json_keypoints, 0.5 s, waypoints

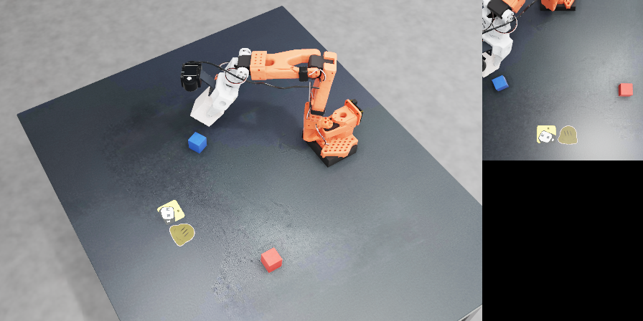R 195 -156 104, 37 -27 -89, 62 78 2, 53. Camera 571 583 1049, -31 -50 -81, -85 52 0
{"arm": {"points": [150.5, -123.8, 210.5, 171.8, -185.1, 103.1, 217.6, -127.8, 104.5]}}

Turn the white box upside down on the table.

{"arm": {"points": [154.2, -48.2, 170.6, 242.1, -90.4, 98.9, 251.6, -59.3, 99.6]}}
